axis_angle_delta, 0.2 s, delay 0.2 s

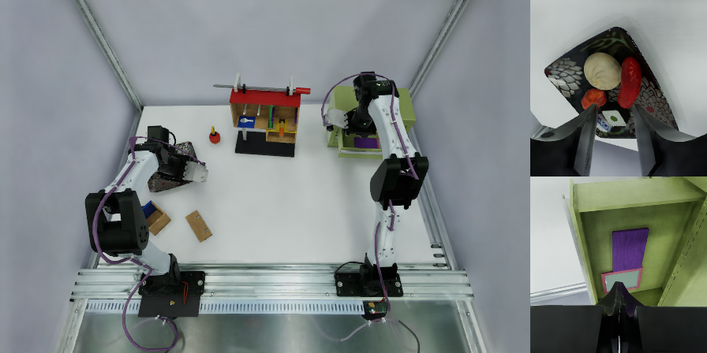R 449 -316 182, 20 -1 -98, 98 -6 20, 0. L 363 318 98, 34 -24 -91, -90 19 -38, 38. Camera -174 2 951, 51 1 -86, 1 -100 -1

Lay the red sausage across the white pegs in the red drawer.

right gripper: 0.1
left position: 0.3 3.1 -1.6; rotation: 0.72 -0.41 -0.55 6.5; gripper: 3.8
